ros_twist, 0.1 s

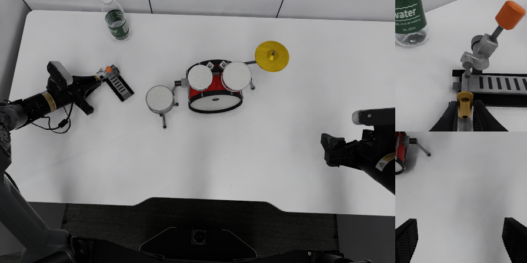R 268 -265 274, 56 11 -82, 16 -99 -2, 76. L 461 339 29, 64 -62 -45, -70 -71 -1, 12. Camera 100 16 864, 27 2 -96, 6 -100 0

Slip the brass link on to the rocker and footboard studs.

right_twist: {linear: {x: 0.000, y: 0.000, z: 0.000}, angular: {x: 0.00, y: 0.00, z: 0.00}}
right_gripper: {position: 0.075}
left_twist: {linear: {x: -0.004, y: 0.001, z: 0.020}, angular: {x: -0.01, y: 0.03, z: -0.07}}
left_gripper: {position: 0.000}
